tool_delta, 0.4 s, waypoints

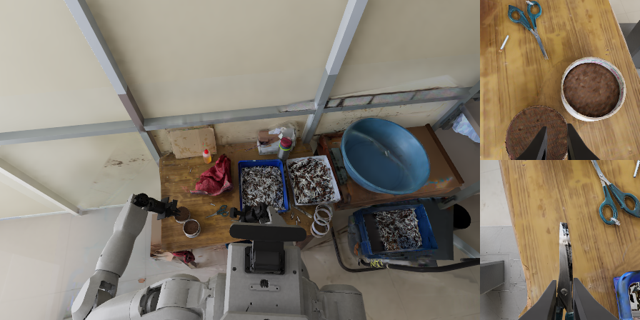R 3 1301 385, -50 87 4, 9 0 100, 12. L -309 1309 426, 67 74 -3, -5 0 -100, 15. Camera 1432, 0 87 49, 100 0 0

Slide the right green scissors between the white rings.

R525482571514488472488 L500498498500500500501
